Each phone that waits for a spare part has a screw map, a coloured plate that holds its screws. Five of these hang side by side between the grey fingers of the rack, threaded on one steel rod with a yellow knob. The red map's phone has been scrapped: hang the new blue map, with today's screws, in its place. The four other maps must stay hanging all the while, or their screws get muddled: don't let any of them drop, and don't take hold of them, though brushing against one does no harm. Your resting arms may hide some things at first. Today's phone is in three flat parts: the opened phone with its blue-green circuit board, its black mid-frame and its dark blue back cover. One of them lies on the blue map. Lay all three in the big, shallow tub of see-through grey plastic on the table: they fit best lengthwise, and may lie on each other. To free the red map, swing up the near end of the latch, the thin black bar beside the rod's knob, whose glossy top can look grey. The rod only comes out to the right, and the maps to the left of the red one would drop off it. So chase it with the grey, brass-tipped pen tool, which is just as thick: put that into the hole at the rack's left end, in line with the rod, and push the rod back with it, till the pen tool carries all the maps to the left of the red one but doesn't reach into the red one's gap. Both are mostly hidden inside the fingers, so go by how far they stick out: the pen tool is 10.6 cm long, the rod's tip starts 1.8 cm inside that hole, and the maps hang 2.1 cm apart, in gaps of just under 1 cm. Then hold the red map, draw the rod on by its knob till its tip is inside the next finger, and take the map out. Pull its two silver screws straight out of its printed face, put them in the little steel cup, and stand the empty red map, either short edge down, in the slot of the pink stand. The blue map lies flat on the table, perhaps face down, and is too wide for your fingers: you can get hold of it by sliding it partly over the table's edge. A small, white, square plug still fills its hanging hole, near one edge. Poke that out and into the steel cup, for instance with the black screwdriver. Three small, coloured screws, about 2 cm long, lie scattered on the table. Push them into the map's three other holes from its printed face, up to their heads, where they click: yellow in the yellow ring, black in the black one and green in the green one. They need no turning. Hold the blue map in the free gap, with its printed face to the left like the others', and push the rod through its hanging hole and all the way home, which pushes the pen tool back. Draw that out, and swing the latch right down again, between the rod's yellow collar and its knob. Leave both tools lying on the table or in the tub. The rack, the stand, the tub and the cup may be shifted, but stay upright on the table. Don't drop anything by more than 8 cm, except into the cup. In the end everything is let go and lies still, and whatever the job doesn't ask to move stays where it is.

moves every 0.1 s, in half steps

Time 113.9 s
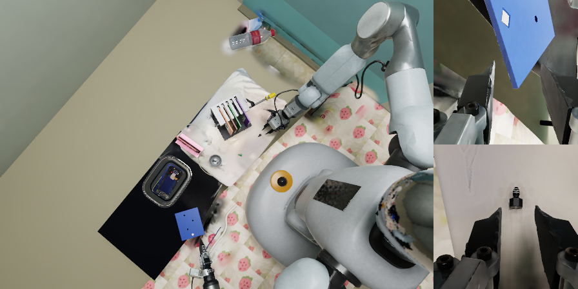C584 R557816298452579462443504582022e619677355 L479823177478542588520414547030e501703128

R504500502494500506500e522510501 L508504502512484499500
R506502504494500504500e524510501 L510504501512486499500
R502500506496500504500 L510504501512486499500e537528484
R498496504496500506500 L510504499512486499500e543526480
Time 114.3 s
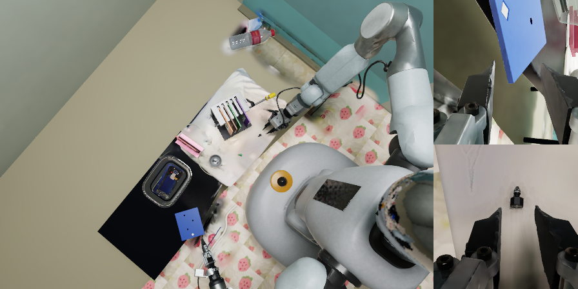C584 R558816298449576459443505582022e622678355 L481823177469534588515410540030e507709127

R502498502496500506500 L506502498512484499500
R502500502496500506500 L508502500514484499500
R502500502496500506500 L508502502514486499500
R502500504496500506500 L510502501512486499500e541524486
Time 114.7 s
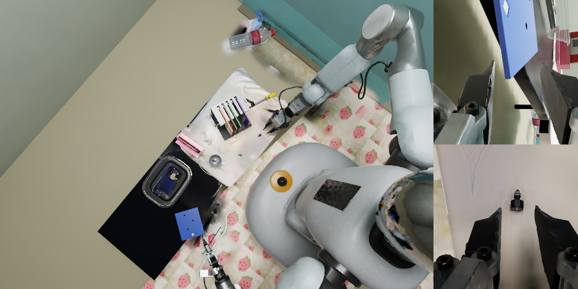C584 R558816298445572457442505582022e624680354 L482823177459526587510406533030e513715126

R502500504496500504500 L508500500512486499500e547520481
R502500504496500504500 L508500498512484499500
R500502502496500506500 L508500500512486499500
R500504502 L508500502514486497500
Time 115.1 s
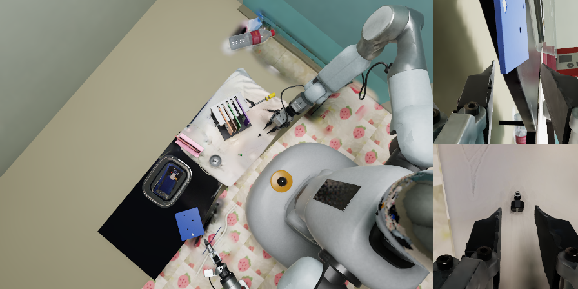C584 R558816298443569455442505581022e625681354 L483823176450519585506403525030e521719125

R500506502498500504500 L508500502514486497500e548524493
R496504500496500504500 L510502501514486499500e555524489
R500510500 L506500496512484499500
R496510500498500502500 L506500500512484499500
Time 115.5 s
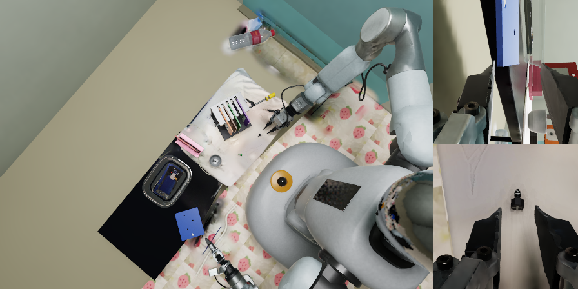C584 R558817298442567454442506581022e625683354 L485823176442511580503401516030e530724124

R496510498498500504500e512520495 L508498500514484499500
R498510500e516520495 L508504504514486499500
R500510500498500502500 L502506500510488499500
R498510500498500504500 L496508502508490500500
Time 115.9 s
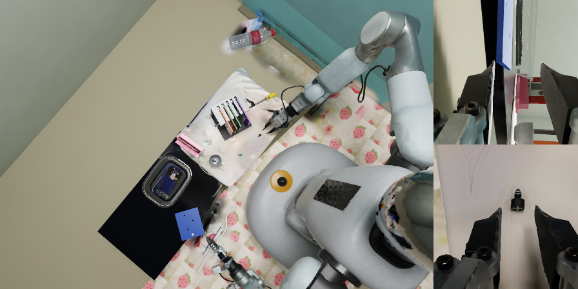C584 R558819298440565453442505581022e626686353 L486823177435505576501400507030e538729125

R498510500 L500508504510490499500
R498508500 L502506504506492500500
R496502500e508508498 L500502496
Re510506497 L498500496
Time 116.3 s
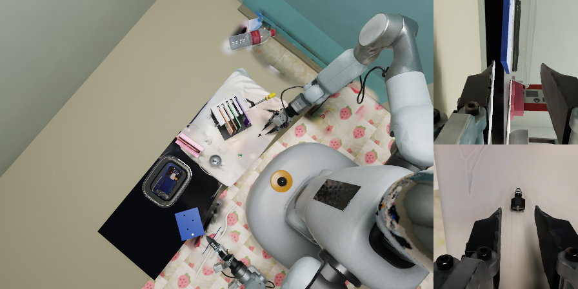C584 R558820298440564453442505581022e626688353 L486824177432503573500400504030e543731126

hold
hold
hold
R490518493 L496508508
R481532485498502500500 L491514517
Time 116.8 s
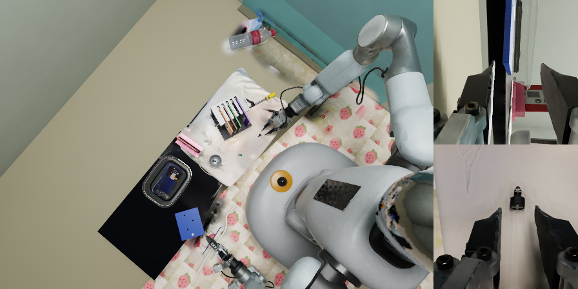C584 R556822297440564453442505581022e626690353 L485825178431503573500400504030e543732126

R483526487 L491510515
R494510496e508516496 L487506517e524508503
R496502502e518508497 L483506521e528508502
L477502513
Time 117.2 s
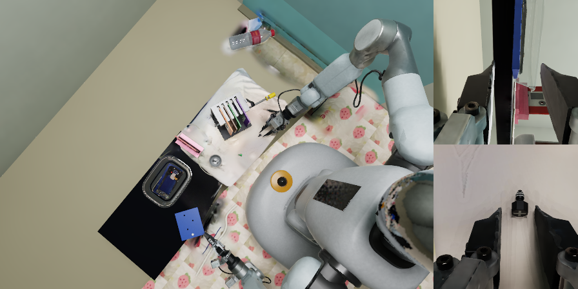C584 R555824296439564453442506582022e625693352 L482826181432503573500400504030e546734128

L486500509
L491500513
L489500515
L487500517e514506505
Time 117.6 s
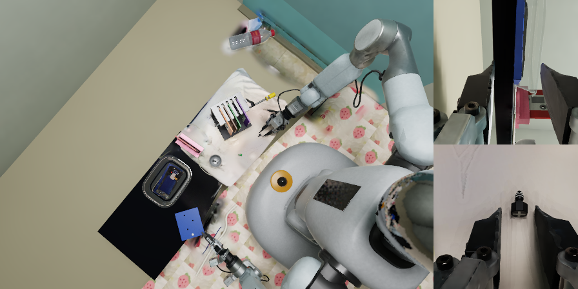C584 R555824296439564453442506582022e626693352 L480827183432503573500400504030e545734128

Re514504499 L487500515e518508505
Re516504497 L488500507
L492502508
L496502508
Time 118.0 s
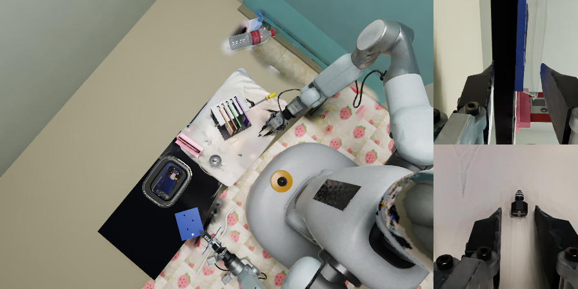C584 R555824296439564453442506582022e627694351 L478827185431503573500400504030e547735129

L498500508
L500500504
hold
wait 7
R500500500500500502493 L500500500500498500484
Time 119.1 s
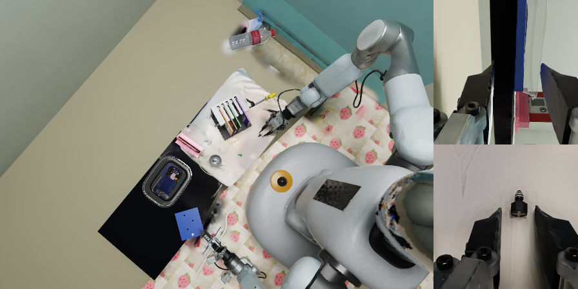C584 R555824296439564453442505581021e627694351 L478827186431503573500400504028e547735129

R500498500500500502493 L500498500500498500484
R500498502500500500489 L500494500500500500473
R498498502500500500492 L502494498500500500481
R498498500500500500485 L500496496498500500490e516498495
